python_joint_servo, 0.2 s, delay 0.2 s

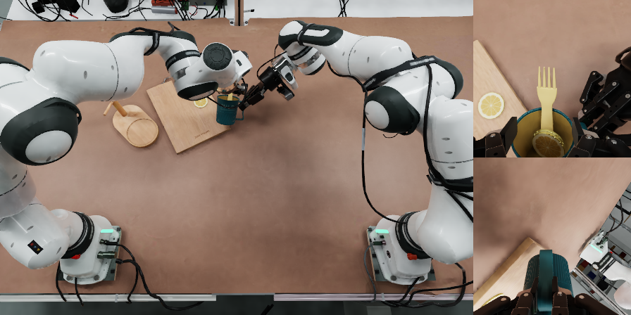R joints 28 54 0 -81 67 102 95, 471 1 101, -54 72 -43, -72 -14 68, 18. L joints -40 25 -7 -110 30 148 -60, 497 49 156, 34 -6 -94, -17 -99 0, 68. Camera -93 14 1041, 35 1 -94, 0 -100 -1
right.servo_j([0.494, 0.935, 0.006, -1.414, 1.170, 1.782, 1.651])
right.gripper.move(0.018)
left.servo_j([-0.695, 0.443, -0.119, -1.927, 0.524, 2.578, -1.048])
left.gripper.move(0.068)

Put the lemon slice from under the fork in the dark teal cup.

right.gripper.move(0.000)
left.servo_j([-0.545, 0.408, -0.195, -1.920, 0.346, 2.473, -0.812])
left.gripper.move(0.076)
